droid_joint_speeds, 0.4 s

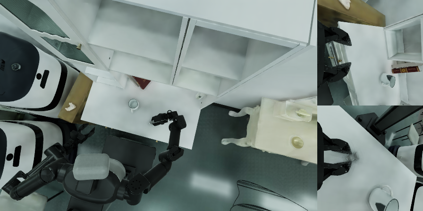R joints -48 -32 57 -40 -2 -36 84, 418 -199 18, -30 54 -78, 87 49 1, 24. L joints 71 43 17 -142 38 16 11, 255 279 91, 74 -20 -64, -26 -97 0, 55. Camera 337 -275 1533, 15 4 -99, 25 -97 0

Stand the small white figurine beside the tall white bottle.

[0.05, -0.19, -0.02, -0.42, -0.01, 0.24, -0.01, 0.87, 0.00, 0.00, 0.00, 0.00, 0.00, 0.00, 0.00, 0.40]
